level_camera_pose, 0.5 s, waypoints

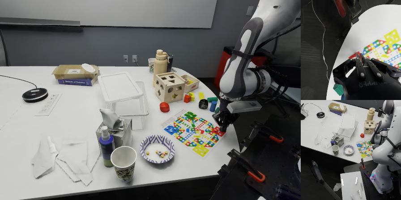R 373 549 580, 4 98 -17, -98 1 -21, 10. Camera 590, 2 56 83, 100 -4 0
R593637395504598483402501479010

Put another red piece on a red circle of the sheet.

R593642394503598481402500483000
